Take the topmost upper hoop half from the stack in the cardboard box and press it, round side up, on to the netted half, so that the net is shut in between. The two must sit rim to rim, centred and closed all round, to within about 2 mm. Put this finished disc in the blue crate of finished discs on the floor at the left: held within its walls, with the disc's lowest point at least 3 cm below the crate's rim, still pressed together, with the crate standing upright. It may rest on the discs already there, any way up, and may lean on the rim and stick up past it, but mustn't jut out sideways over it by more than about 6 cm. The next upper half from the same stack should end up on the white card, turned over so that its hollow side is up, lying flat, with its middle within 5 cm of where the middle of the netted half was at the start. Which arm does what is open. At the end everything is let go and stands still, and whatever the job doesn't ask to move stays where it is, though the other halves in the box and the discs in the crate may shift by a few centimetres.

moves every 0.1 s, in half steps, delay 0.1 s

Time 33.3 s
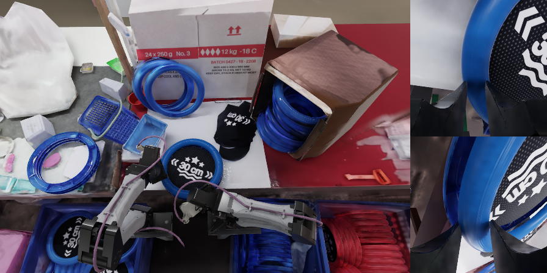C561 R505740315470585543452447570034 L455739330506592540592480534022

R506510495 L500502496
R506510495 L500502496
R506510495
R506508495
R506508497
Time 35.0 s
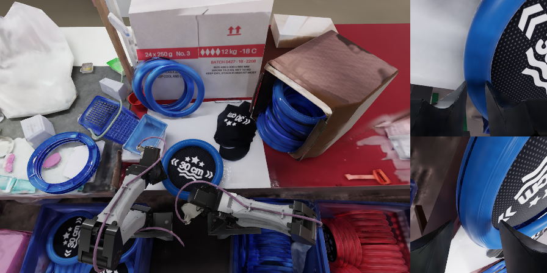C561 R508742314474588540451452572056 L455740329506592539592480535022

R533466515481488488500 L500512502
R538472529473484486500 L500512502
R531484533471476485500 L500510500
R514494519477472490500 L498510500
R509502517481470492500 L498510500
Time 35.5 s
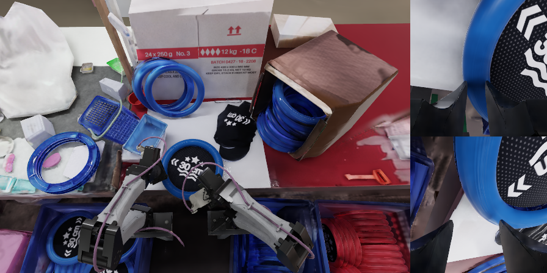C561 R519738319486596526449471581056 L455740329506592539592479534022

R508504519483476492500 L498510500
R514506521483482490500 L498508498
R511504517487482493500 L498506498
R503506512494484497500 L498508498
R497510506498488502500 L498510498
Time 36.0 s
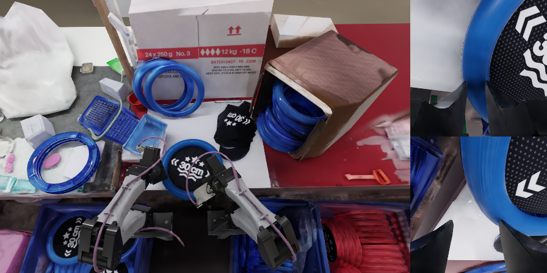C561 R523740323491598515442483580056 L456740330507591540592479534023

R496514500498490502500 L496512498
R496518496498494502500 L497516494
R497524488496494502500 L495522490
R500530480496494500500 L493526485
R502530476494494499500 L492528481
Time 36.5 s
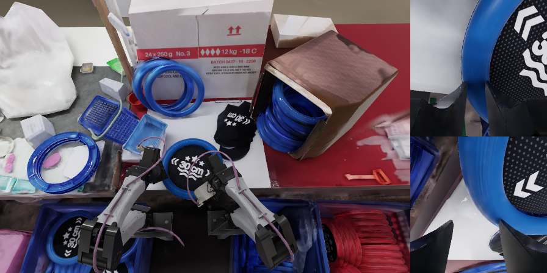C561 R522740324490598517441481579056 L456740331507590542592477533023

R502528476492494499500 L492528481492500501500
R500518482494494499500 L494526479492500501500
R499516484494494499500 L494526479490500503500
R499516484496494500500 L494526479490500503500
R499516484494494499500 L494526479490500503500
R499516484494496499500 L494526479490500503500
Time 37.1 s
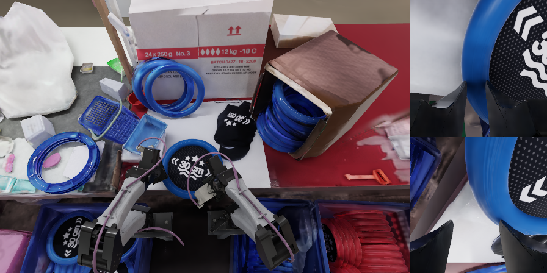C561 R523742323490598517441481579056 L456740331507590544592476533023

R499514484494496499500 L494526479490500503500
R499514484494496499500 L494526479490500503500
R497496490494496501500 L495504484492500499534
R494476495494496501500 L495482488492500495534
R500452498496502502500 L499482494499500488520
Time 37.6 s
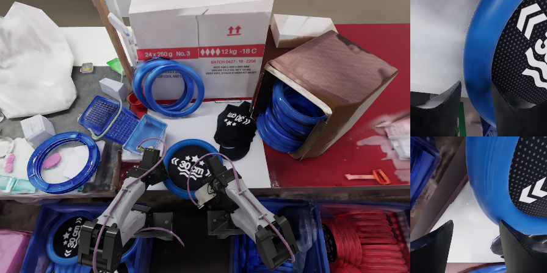C561 R523742322491599514440483578056 L455742328507592539592479534056

R503428508500510502500 L499482512510500479500
R515414517508518505500 L506494523514502479500
R525414518510524505500 L510512519510504483500
R527424514508522505500 L513520511505506486500
R525434516510520503500 L509514509503504492500
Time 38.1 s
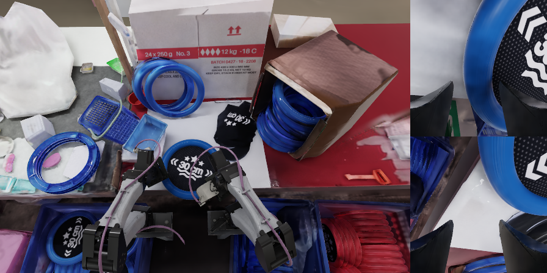C561 R527730321493599511448487584056 L455743330515589544589468534057

R523446514508518503500 L507508509501502494500
R523454512508514503500 L505502510
R519458512508512503500 L505498512
R515462511508508501500 L503498510
R513464511508506501500 L503498508
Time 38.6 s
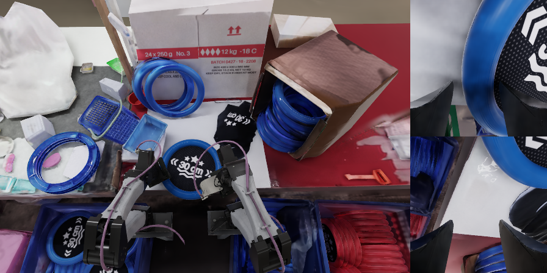C561 R532724321493599512457487589056 L456746331517589542589468533057

R513466511508508501500 L503500508
R513466511508508501500 L503500508
R513466511508508501500 L503502508
R509470509508504501500 L501500506
R507474509508502501500 L502500504
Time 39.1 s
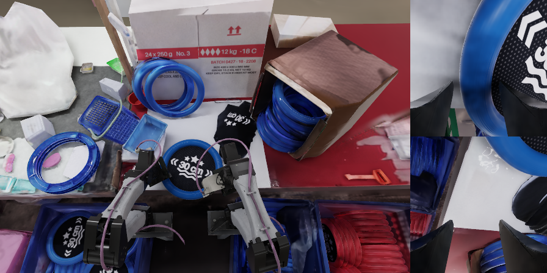C561 R534722321494599512461486591056 L456746332517588544588467533057

R503478508506502501500
R503478510506502501500
R501478508506502501500
R501478508508502501500
R501484506
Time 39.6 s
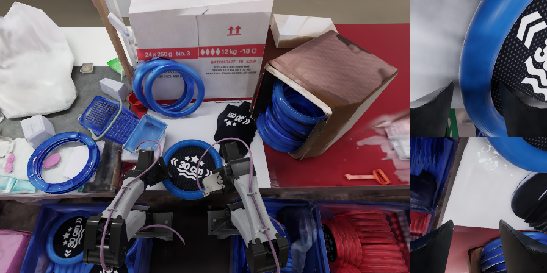C561 R534720322493599514461485591056 L456746332517588544588467533057

R502490504
R502494502
R502498500
hold
hold
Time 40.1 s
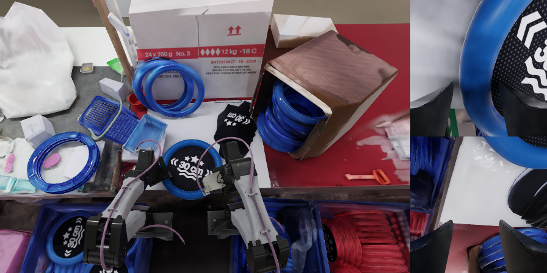C561 R534719322493599516461483591056 L456746332517588544588467533057

R507490513502510500506 L502500504502500498460
R514478525504518500506 L502500504502500498460
R520464542510530501500 L500498502500500500460
R524462548510538501500 L496500500500500502463
R530462551510544499500 L498486502502500500463
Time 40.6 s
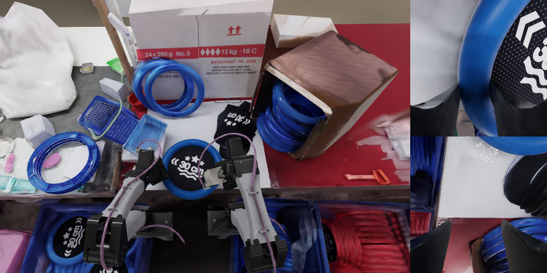C561 R537713327494598521473478594061 L457746332519588544588465532038

R533458557512548499500 L500474502502500500463
R537460555512546499500 L504446502504500498490
R538462551512546501500 L507416509510500495490
R527476536510532501500 L508418521516500495490
R522482528508526501500 L511402531523500492490
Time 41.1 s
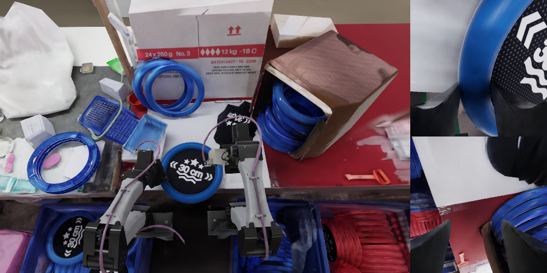C561 R543706337500596528499472596061 L456741328518590540588468534038

R522484526508524499500 L512388525523500490490
R523482530508526499500 L512376519525498488490
R520486526506520499500 L516392525525500486490
R518488524506518499500 L506392529523496486490
R518488524506518499500 L494390526519492484490
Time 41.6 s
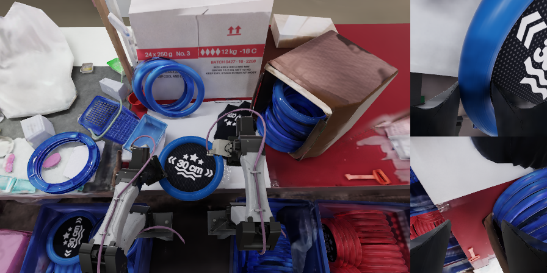C561 R546703341502595531510469594061 L456729327518588544588465533038

R520486526506520499500 L488378527521490484490
R518490522506516499500 L495394530523494486490
R516490521506516501500 L487400533521494486490
R516490519506516501500 L473404534519492486490
R516490521506516499500 L462396543521488488490
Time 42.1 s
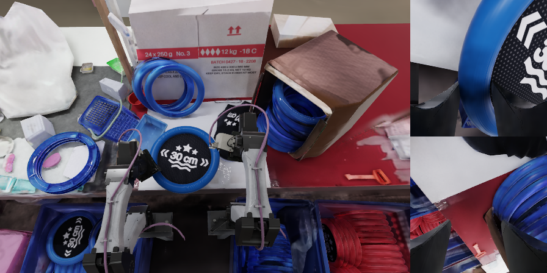C561 R548700344505594534519466592061 L450715330517586549582461541038

R512494519504512498500 L477412538519494490490
R513494517504512498500 L471420530519494490490
R515494517504512498500 L458422524519490490490
R515492517504512498500 L443414527521486492490
R513494515504510498500 L462424525521492494490
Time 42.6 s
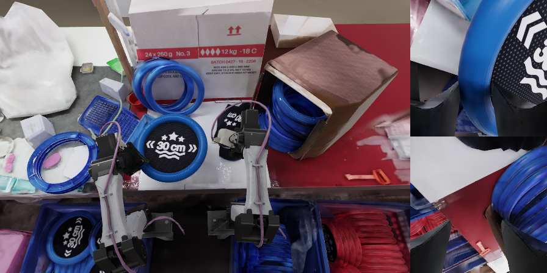C561 R550698346507593535525464590061 L437705334512584552573457552038

R513496515504510498500 L458430516522492496490
R513496517504510498500 L449434510522488496490
R512494519504510498500 L433432506522482496490
R511496515504508498500 L453438510522490498490
R513496515504510498500 L456442502522490500490
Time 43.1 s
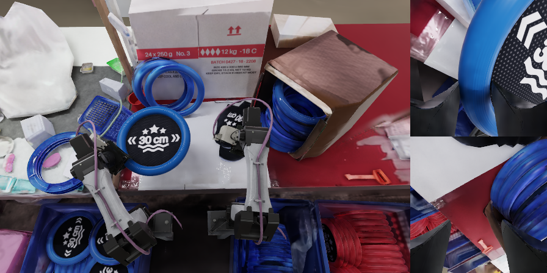C561 R552697348508593536529463588061 L425700334505583556565455561038

R513494515504510498500 L448444494522488500490
R514492519504512498500 L433442488522482502490
R513496517504510498500 L452446498522488504490
R513496515504510500500 L455448492522490506490
R513496515502510500500 L449448486522486506490
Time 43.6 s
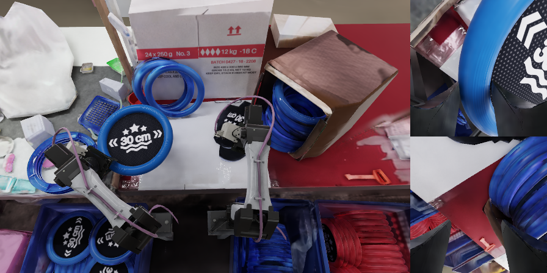C561 R553696349510592538533461586061 L412697329496581558555453569038

R513494517504510500500 L434446478521480508490
R511498515502508498500 L453450488519488508490
R511498513502508498500 L455454484519488508490
R513496515504510498500 L450456478519486508490
R515494517504510498500 L436456468517480510490
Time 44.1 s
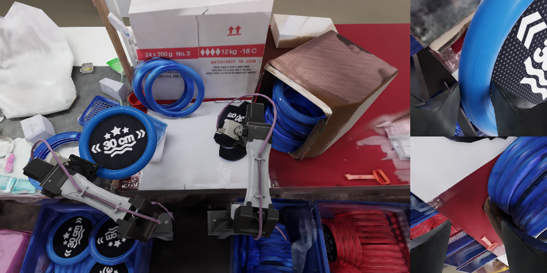C561 R555695351511592538537461584061 L398696320484579559542452577038

R513496515504510498500 L453456482517488510490
R513496517504510498500 L456458478515488511490
R515494517504510498500 L450458470515486513490
R517494517504510498500 L439460459513480513490
R513496515504510498500 L454462474513488513490
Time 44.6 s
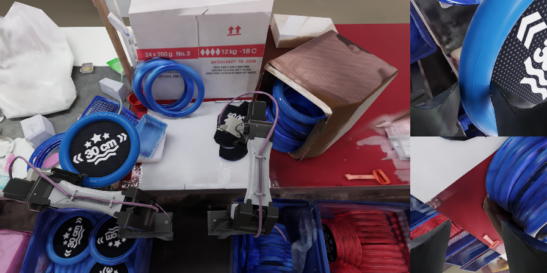C561 R557694352512591539540459582061 L387696310474579555529452583038

R513496515504510500500 L456464472513488513490
R515494517504510500500 L451464462513484515490
R516494519504510498500 L440464449511480517490
R513498517502508498500 L451462466511486517490
R513498517502508498500 L453464466508488519490
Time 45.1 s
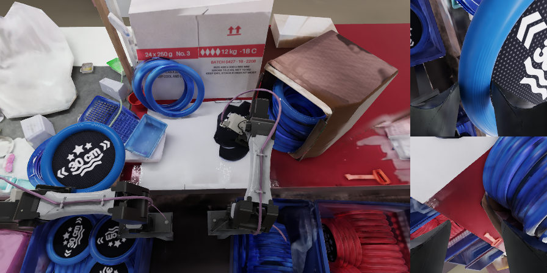C561 R558692354514591540544458580061 L379698298466580550516453587038

R515496517504510498500 L452468456509486517490
R517494517504512498500 L443470441509480517490
R513496515504510500500 L453468458509486517490
R515496515504510500500 L455470458507486517490
R515496517504510500500 L456472452505486516490
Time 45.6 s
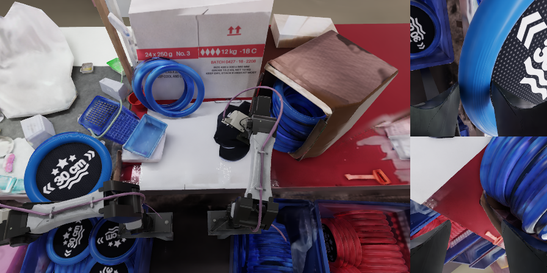C561 R560691355515590541547457577061 L373700287459580544504454588038

R516496519504510498500 L449476437505480516490
R513498517502508498500 L458474454505486516490
R515498515502510498500 L460476450503484514490
R517496517504510498500 L459480442501484514490
R519494518504512500500 L454486428501478514490
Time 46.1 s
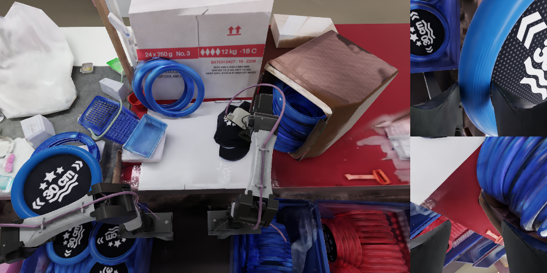C561 R562690357516589542550456575061 L368703276454580538493454589038

R515496515504510500500 L461482444499484512490
R515498517502510500500 L465484445499484512490
R515498517502508498500 L463488439499482512490
R517496517502510498500 L461494422499476512490
R515498513502510498500 L467490441499482510490
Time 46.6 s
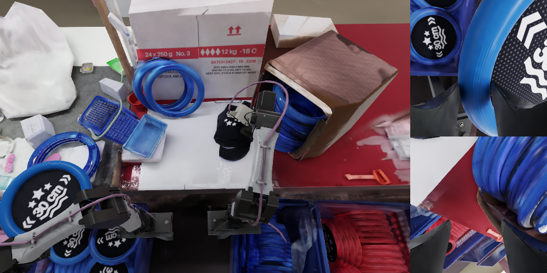C561 R564689359518589542554455571061 L363710261449581529480456588038

R517498515504510500500 L471492441499482508490
R519498516502510500500 L469494437499480510490
R520496520504510500500 L467500423499476510490
R515498517502508500500 L471494439499480508490
R515498517502508500500 L473500443499480506490
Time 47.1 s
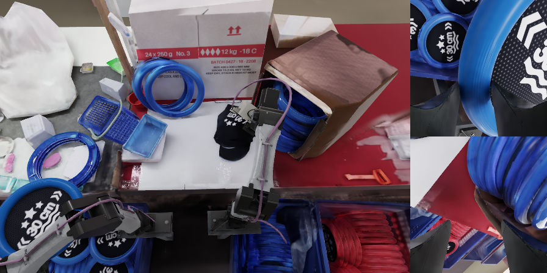C561 R567687361520588543557454568061 L362717248449584521467459585038

R516498519502510500500 L469506441499478508490
R520498520502510500500 L468516429499474506490
R517502515502510500500 L475508446501480506490
R517500515502508500500 L476518454502480504490
R519498518502508500500 L470526455500480504490
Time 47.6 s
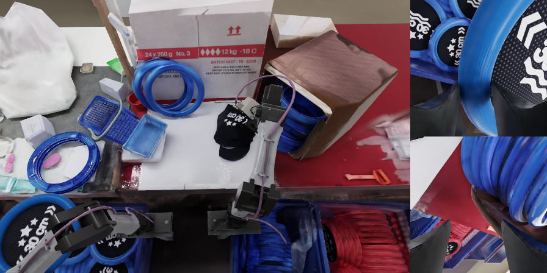C561 R569686363521587544560453565061 L359725237449585513457462582038

R520498520502510500500 L472542451502478502490
R517502515500508500500 L483536466506482499490
R515502515500508500500 L484544477506482499490
R519502518500508500500 L477550482504484498490
R521500518500508502500 L475564486504482496490
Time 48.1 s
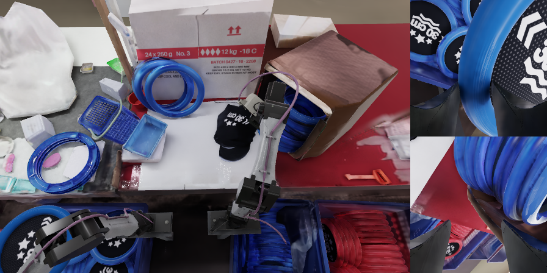C561 R572684366522586545562452562061 L356736229451587506448466578038

R517504514498508502500 L482550494506486497490
R515506515498506502500 L482550502506486497490
R515504517 L473552510504488500490
R518504520 L466566517504488498490
R515506515 L476554522506492497490
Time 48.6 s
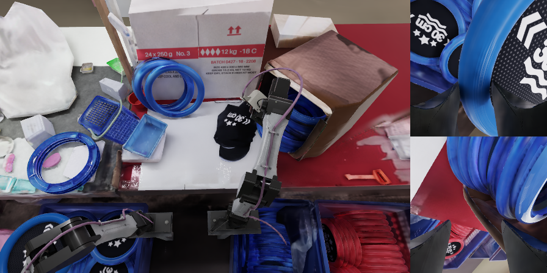C561 R575683368523587544564452560061 L354750227455589502441469575038

R515508517 L478554522506490497490
R515508517496502502500 L474554520502490498490
R516506521 L472566524502488496490
R512508519 L480552526504490496490
R512510519 L480554526502490496490
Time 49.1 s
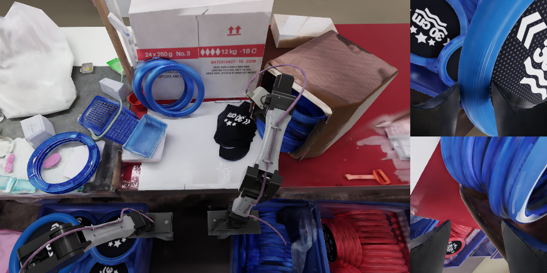C561 R578682371524587543565453559061 L353766232462593500436473572038

R514510519498498504500 L474554524500488498490
R516510523496498504500 L470566525498488496490
R512510521496496504500 L480552526502490496490
R510512521496496504500 L478554526498490496490
R512512521498496504500 L468554525494488497490
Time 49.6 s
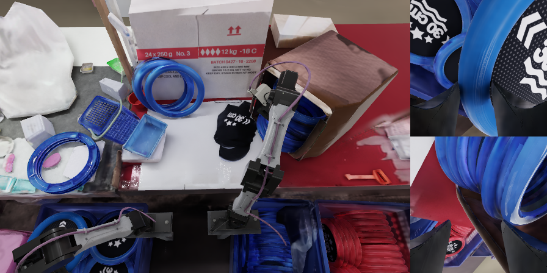C561 R581682373524588542566454559061 L351779236467594497432478570038

R514512523 L461562529492488495490
R510514519 L466548525496490496490
R508514519496496504500 L459534512494490499490
R509512517496496504500 L444518499489490507490
R509514517 L436514498489490509490
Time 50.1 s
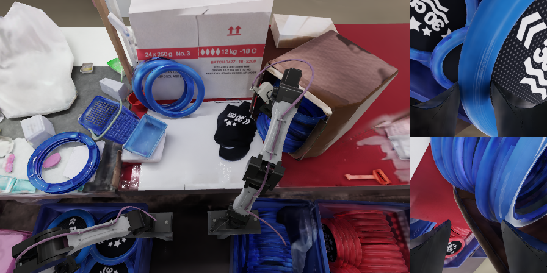C561 R584682376523588542567455559061 L351793242476597492428488569038

R507516515 L444512503491492507490
R505514514 L451510504493494507490
R505514514 L452504500495494510490
R503514512 L450500498495494510490
R503514512 L448498498495494512490
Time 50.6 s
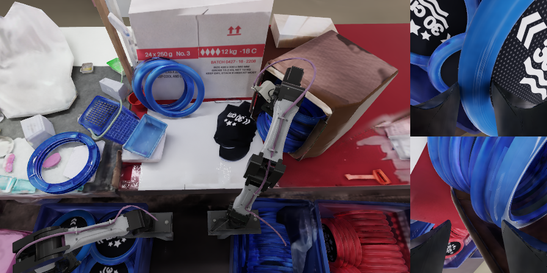C561 R585682377522588542567455559061 L350798244479597488427493568038

R503514512 L450500500495494512490
R505514512 L452500502495496510490
R503516510 L454498500497496510490
R501516510 L454492496497496512490
R501516508 L456486494499496512490
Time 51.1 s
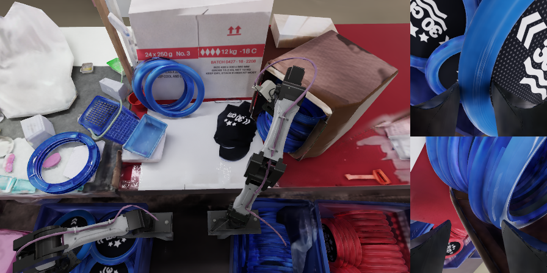C561 R586682377522588542567455559061 L348801245480597486427495568038

R499516508 L456486494499496512490
R499516510 L456486494499496512490
R499514508 L456486494499496512490
R499510506 L464486497499498510490
R500504504 L478492500499498506490
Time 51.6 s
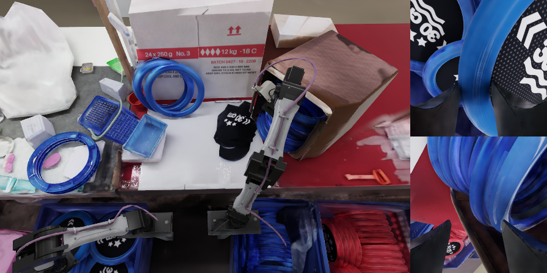C561 R586684378521589541566457561061 L344800244477596485426492567038

L490496501
L496498500
hold
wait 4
R506502503 L497528506
R513504507 L495556512500500498490
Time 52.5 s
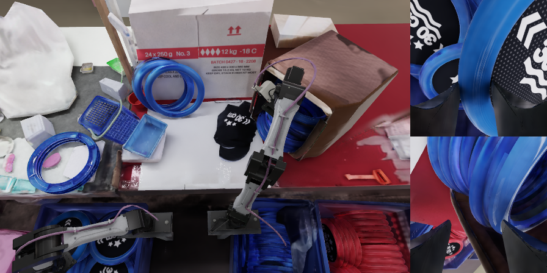C561 R586684378521589541566456561061 L343800244475596484425492566038

R519504510 L498580518
R523500512 L508592525503500490490
R523496512 L508592523501500492490
R519496510 L500586518499498494490
R521498508 L499580516
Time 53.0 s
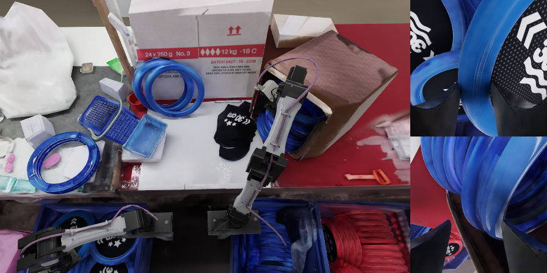C561 R590686381521589541566457561061 L341818248477596485426493567038

R519498508 L499574512
R519498508 L501564510
R512498503 L503544506
R514500505 L503536506
R514502505 L500532504
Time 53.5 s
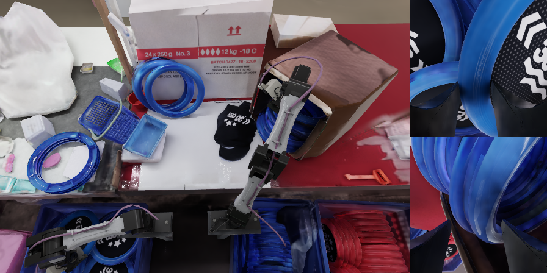C561 R593686383521589541566456561061 L340829250478596485425494566038

R516504505 L502534504500500496490
R512504501 L508526505
R508502503 L512522505
R506502503 L514520505
R506502505 L514524505
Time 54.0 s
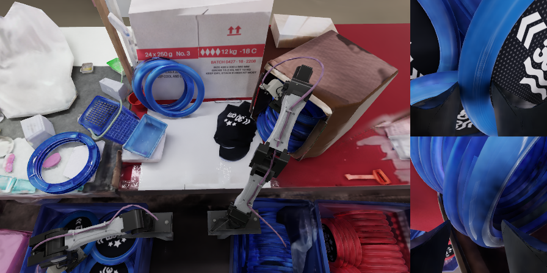C561 R595688384521589540566457561061 L338833250477596484426493566038

R508504505 L517526508
R508510505 L519526508501498494490
R506510503 L523526508501500492490
R504512500 L525524508501500492490
R502514496 L527522508501502492490
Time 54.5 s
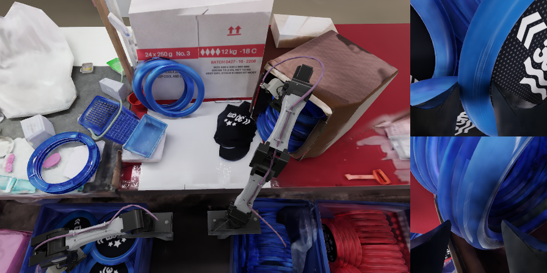C561 R596688386522588542566455560061 L336835250476596484425492565038

R502512496 L529520509501502490490
R502514496 L529520509501502490490
R502514496 L529520509501502490490
R500512496 L531520509501502490490
R500510496 L529520509501502490490
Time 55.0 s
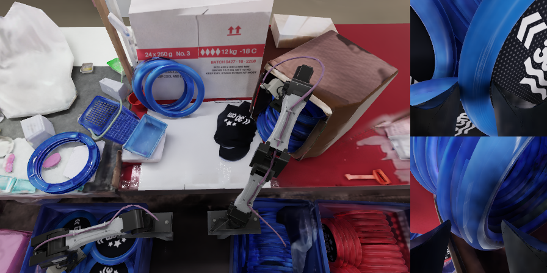C561 R596689385521588542566456561061 L336835250476596484425492565038

R500506498 L529520509501502492490
L525518508501502492490
L529516509501502492490
L527516508501502492490
L529516509501502492490
R498500498500500500460 L529516509501502492525
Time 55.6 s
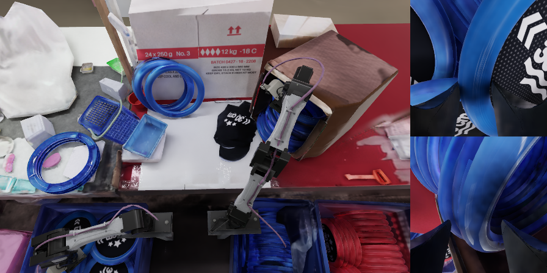C561 R596689385521589541566456561061 L336836250476596484425492565038

R496500496500500500460 L527514508501502492525
R494498495500500498460 L525514508501502492522
R491496493500500500465 L512502501
R491496491500500500465 L510500497
R489496489500500500465 L510500497
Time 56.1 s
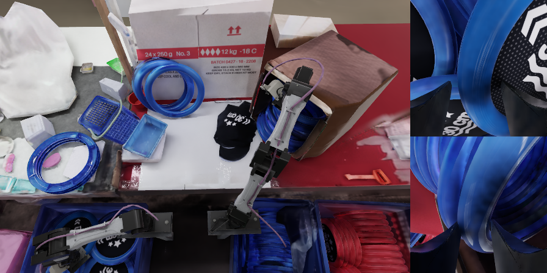C561 R596690385521589541566456561035 L338838251477596485425492565062

R489494489 L508500497
R491494489 L508500497
R491494489 L506500497
R491494491 L504498496
R491494491 L504498496
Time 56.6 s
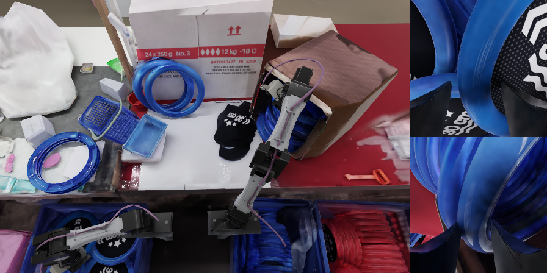C561 R596690385521589541566456561035 L339838251478596485425493566062

R491494489 L504498496
R493494489 L502498496
R495494494 L498496496
R496494498 L496496496
R498494498 L496496496
